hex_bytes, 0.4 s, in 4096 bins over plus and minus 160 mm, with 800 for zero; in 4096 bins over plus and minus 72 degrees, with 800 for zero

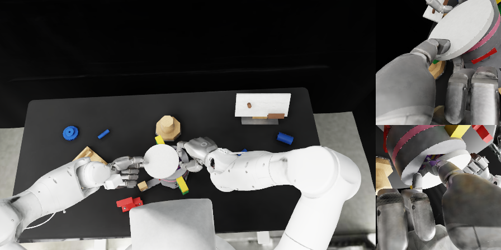R -42 1091 361, -49 87 -3, 6 0 -100, 15, tips -51 -80 195, -48 -102 194, -30 -76 98, -10 -80 91, 9 -86 81. L -156 1095 350, 97 2 23, 1 99 -15, 8, tips -40 87 188, -41 103 188, -25 80 97, -5 82 92, 13 87 82. Camera 1240, -1 91 41, 100 2 0

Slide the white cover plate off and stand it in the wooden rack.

6138F358580B81F8E78E17AA8A483C7BE7668368008008008008008008008008008C34F16F979A822829FFF800800800800800800800800800800800800800800800
